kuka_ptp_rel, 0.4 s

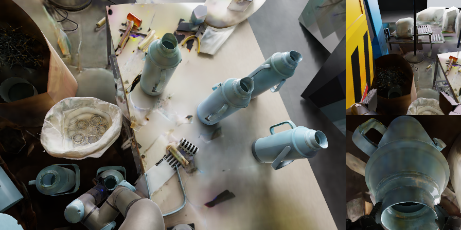R joints 139 -47 125 -162 -120 103, 287 18 407, 30 -40 -86, 79 62 -1, 73. L joints -69 -110 33 43 -84 12, 265 240 1274, 81 20 -55, 17 -98 -10, 87. Camera 296 1 1579, 30 -29 -91, -8 -96 27

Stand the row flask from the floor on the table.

R: PTP_REL {A1 -3.02, A2 -12.75, A3 3.01, A4 4.32, A5 -0.48, A6 -10.89}
R: GRIP(33.7)
